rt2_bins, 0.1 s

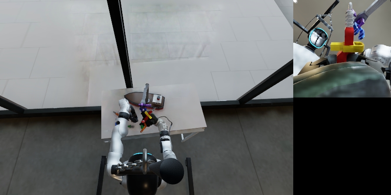R 290 -17 209, -36 24 90, 75 64 13, 16, tips -28 74 131, -23 91 128, -57 44 58. L 285 46 181, -80 -60 -9, 27 -21 -94, 19, tips 22 64 121, 22 85 124, 50 34 46. Camera 26 -8 1100, 42 -2 -91, -2 -100 1

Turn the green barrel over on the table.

0 128 128 128 128 128 128 255 128 128 128 128 128 128 128 128 128 126 132 125 125 118 119 181 128 128 128 128 128 128 128 128 128
